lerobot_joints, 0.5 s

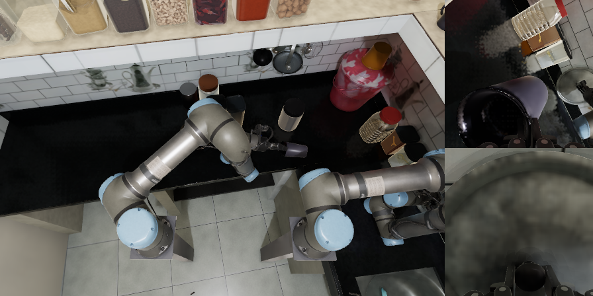R joints 5 -15 108 -250 -87 -1, 208 -968 137, 12 -92 -37, -99 -13 -1, 32. L joints 40 -15 91 -228 -127 -47, 452 -278 149, 0 -93 -35, -43 -32 85, 7. Camera -126 43 1276, 46 0 -89, 1 -100 0
{"right_j1.pos": 4.9, "right_j2.pos": -15.3, "right_j3.pos": 108.3, "right_j4.pos": -250.2, "right_j5.pos": -87.0, "right_j6.pos": -0.8, "right_grip.pos": 36, "left_j1.pos": 39.6, "left_j2.pos": -15.3, "left_j3.pos": 91.4, "left_j4.pos": -227.8, "left_j5.pos": -126.9, "left_j6.pos": -47.2, "left_grip.pos": 8}

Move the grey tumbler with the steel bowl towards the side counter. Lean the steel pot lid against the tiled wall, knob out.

{"right_j1.pos": 5.0, "right_j2.pos": -13.8, "right_j3.pos": 105.1, "right_j4.pos": -248.5, "right_j5.pos": -87.1, "right_j6.pos": -0.7, "right_grip.pos": 0, "left_j1.pos": 39.6, "left_j2.pos": -15.3, "left_j3.pos": 91.4, "left_j4.pos": -227.8, "left_j5.pos": -126.9, "left_j6.pos": -47.2, "left_grip.pos": 0}
